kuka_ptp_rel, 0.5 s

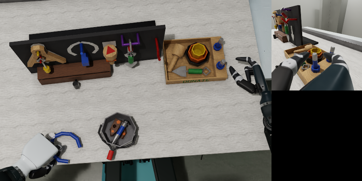R joints -30 -48 26 22 32 -5 -3, 573 -324 128, 65 76 -1, 76 -65 3, 30, tips -6 68 200, 0 114 198, -12 80 139, -35 88 135, -57 99 133. L joints -35 82 -67 -26 33 -6 2, 311 280 37, -11 -20 -97, 83 -56 2, 12, tips -15 92 187, -7 157 172, 5 111 123, 28 117 119, 51 127 115. Camera 150 28 1231, 30 -2 -95, -6 -100 0

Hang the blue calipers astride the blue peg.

R: GRIP(34.2)
L: PTP_REL {A1 -5.58, A2 -4.54, A3 4.26, A4 3.30, A5 26.45, A6 4.01, A7 6.93}
L: GRIP(0.0)
